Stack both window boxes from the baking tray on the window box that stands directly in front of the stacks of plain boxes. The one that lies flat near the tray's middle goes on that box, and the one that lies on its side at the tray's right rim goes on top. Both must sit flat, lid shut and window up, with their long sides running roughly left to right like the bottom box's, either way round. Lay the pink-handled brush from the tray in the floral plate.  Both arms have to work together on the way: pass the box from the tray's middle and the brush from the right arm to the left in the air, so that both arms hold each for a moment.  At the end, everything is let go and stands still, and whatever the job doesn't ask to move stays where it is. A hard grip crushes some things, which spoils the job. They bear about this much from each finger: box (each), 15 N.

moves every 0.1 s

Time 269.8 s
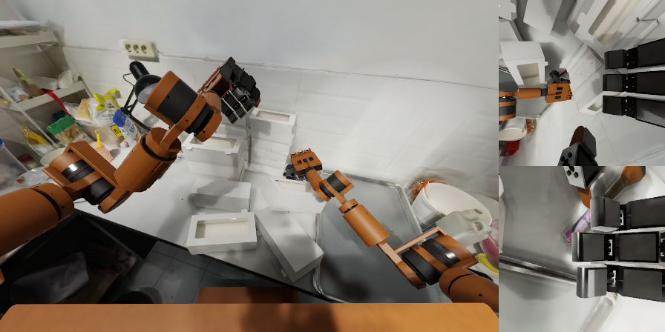C545 R567678403516594469423492437000e609628283 L502565388577563494450566557046e420583310 E500545

hold
hold
hold
R500496500
R500491500
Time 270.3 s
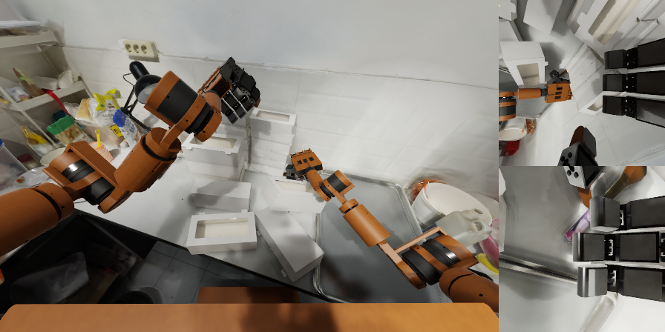C545 R568677403516594469423492437000e610628283 L502565388577563494450566557046e420583310 E500545

R502491500500500500528
R502492500500500500528
R502496500500500500512
hold
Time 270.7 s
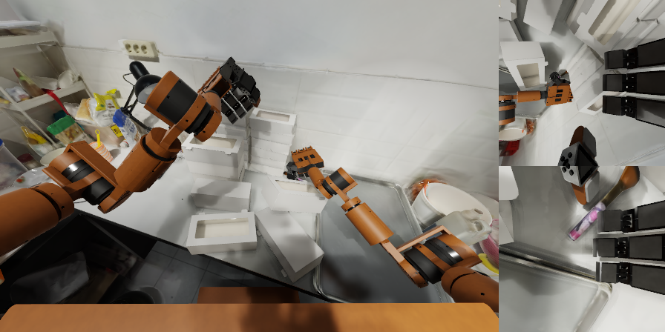C545 R568674404516594469423493437029e611627284 L502565388577563494450566557046e420583310 E500545

hold
hold
hold
hold
R501495500501500499500
